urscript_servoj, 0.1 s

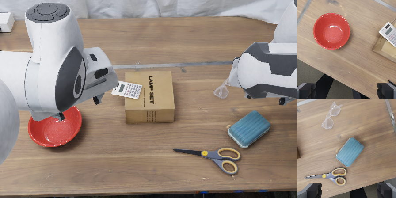R joints -2 -8 0 -144 0 137 60, 451 -268 238, 0 0 -100, -30 -95 0, 70. L joints 2 -15 -10 -147 -3 133 11, 423 190 262, 1 1 -100, 46 -89 0, 78. Camera 11 43 874, 57 -2 -82, -4 -100 0
servoj([-0.0421, -0.1407, 0.0084, -2.5181, -0.0058, 2.3834, 1.0516]) # right
rq_move(25) # right
servoj([0.0359, -0.2607, -0.1781, -2.5715, -0.0519, 2.3203, 0.2003]) # left
rq_move(0) # left

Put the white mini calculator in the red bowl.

servoj([-0.0446, 0.0383, 0.0122, -2.3909, 0.0042, 2.4255, 1.1378]) # right
rq_move(19) # right
servoj([0.0491, -0.1172, -0.2160, -2.4796, -0.0405, 2.3650, 0.0224]) # left
